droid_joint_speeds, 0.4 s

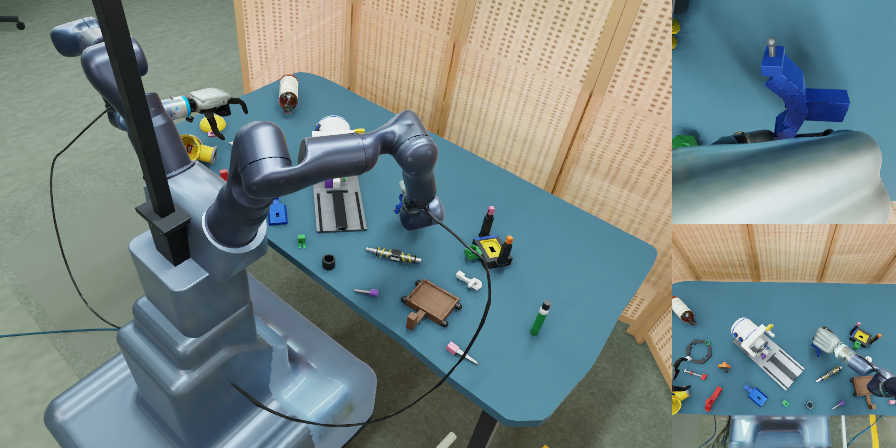R joints 65 -82 -18 -66 -78 51 -32, 510 -197 72, 28 -16 -95, 48 88 -1, 15, tips -9 94 114, -27 109 145, -30 77 98, -43 78 81, -58 81 72. L joints -11 -72 -1 -93 79 76 9, 337 373 128, 37 -45 -82, 93 13 35, 95, tips -1 68 140, 11 148 149, 17 78 90, 32 83 76, 51 85 69. Camera -399 -758 994, 52 50 -69, 70 -71 1

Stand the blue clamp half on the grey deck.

[0.21, 0.32, 0.24, -0.50, 0.55, -0.32, 0.15, 1.00, 0.000, 0.000, 0.000, 0.000, 0.000, 0.000, 0.000, 0.000, 0.000, 0.000, 0.000, 0.000, 0.000, 0.000, 0.000, 0.00, 0.00, 0.00, 0.00, 0.00, 0.00, 0.00, 0.01, 0.000, 0.000, 0.000, 0.000, 0.000, 0.000, 0.000, 0.000, 0.000, 0.000, 0.000, 0.000, 0.000, 0.000, 0.000]
